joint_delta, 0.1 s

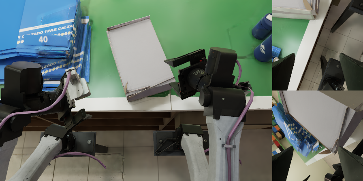R joints -6 44 53 -57 -20 69, 208 -163 218, 66 27 -70, -65 -27 -71, 83. L joints -15 38 59 -75 38 41, 103 113 226, 28 -72 -64, -93 -36 0, 83. Camera -50 -43 796, 32 0 -95, -1 -100 0

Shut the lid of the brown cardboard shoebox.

done
